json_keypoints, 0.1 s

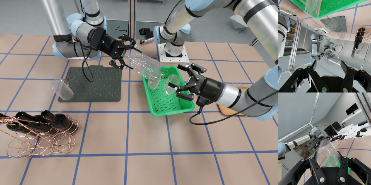R 458 36 354, 53 85 -6, 64 -45 -62, 72. L 525 184 347, -52 -85 -8, 84 -50 -21, 87. Camera 819 22 710, -50 6 -86, 2 100 6
{"right": {"points": [394.2, -65.4, 361.2, 428.3, 56.8, 382.1, 487.5, 15.3, 325.0]}, "left": {"points": [587.1, 285.9, 357.5, 569.7, 157.4, 336.3, 479.5, 210.5, 358.6]}}

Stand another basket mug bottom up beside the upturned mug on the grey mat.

{"right": {"points": [388.9, -115.6, 385.5, 437.5, -3.8, 371.5, 462.3, -30.9, 335.5]}, "left": {"points": [553.6, 305.5, 373.4, 541.2, 183.1, 326.9, 450.0, 240.3, 325.4]}}
